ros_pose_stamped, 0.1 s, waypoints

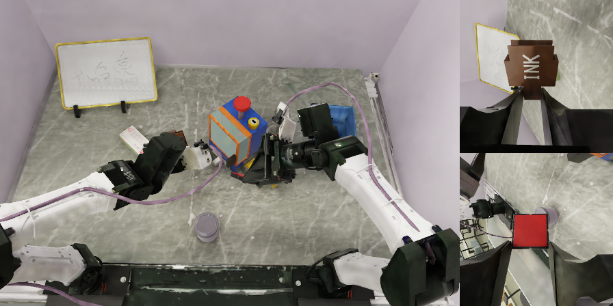R 207 -96 199, 18 78 -60, 27 -63 -73, 52. L 297 135 173, 82 -15 -55, -57 -31 -76, 24. Camera -175 -14 938, 52 -3 -86, 1 -100 4
right_pose: {position: {x: 0.2070, y: -0.0964, z: 0.1986}, orientation: {x: -0.892, y: -0.083, z: -0.139, w: 0.423}}
right_gripper: {position: 0.0515}
left_pose: {position: {x: 0.2972, y: 0.1352, z: 0.1729}, orientation: {x: -0.691, y: 0.545, z: -0.418, w: 0.223}}
left_gripper: {position: 0.0237}

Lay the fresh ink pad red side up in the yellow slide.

right_pose: {position: {x: 0.2251, y: -0.1055, z: 0.1918}, orientation: {x: -0.885, y: -0.128, z: -0.218, w: 0.390}}
right_gripper: {position: 0.0390}
left_pose: {position: {x: 0.3075, y: 0.1410, z: 0.1597}, orientation: {x: -0.688, y: 0.568, z: -0.400, w: 0.212}}
left_gripper: {position: 0.0113}
